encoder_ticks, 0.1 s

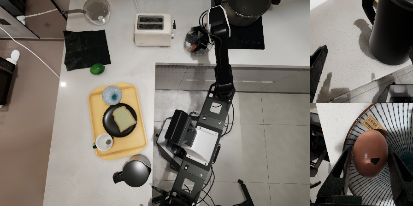R joints -63 113 -60 36 47 -74, 215 -535 38, 33 31 -89, 18 -95 -26, 42. L joints 1 1 0 0 -1 2, 146 335 156, 92 1 -40, 1 -100 -2, 101. Camera 237 52 1011, 7 -16 -98, -92 -40 0
1331,3332,1361,2456,2580,1204,42,2064,2062,2049,2045,2042,2066,101

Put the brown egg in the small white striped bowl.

1328,3327,1357,2463,2580,1203,36,2064,2062,2049,2045,2042,2066,101
